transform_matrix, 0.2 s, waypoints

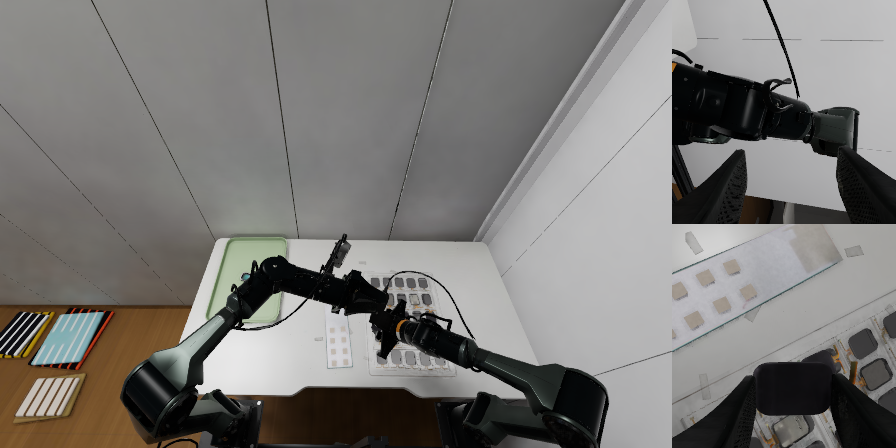R 229 -86 161, 41 35 -84, 87 -42 25, 42. L 176 -39 431, -15 -96 -23, -1 -23 97, 47. Camera -78 52 977, 65 0 -76, 1 -100 1
right matrix: 0.270 0.870 0.414 0.229 0.836 -0.425 0.347 -0.086 0.477 0.252 -0.842 0.161; gripper: 0.042
left matrix: 0.989 -0.007 -0.151 0.176 -0.148 -0.227 -0.963 -0.039 -0.028 0.974 -0.225 0.431; gripper: 0.047

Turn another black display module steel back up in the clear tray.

right matrix: 0.264 0.806 0.530 0.241 0.703 -0.537 0.466 -0.080 0.661 0.249 -0.708 0.207; gripper: 0.031
left matrix: 0.987 0.004 -0.162 0.173 -0.156 -0.234 -0.960 -0.039 -0.042 0.972 -0.230 0.427; gripper: 0.046
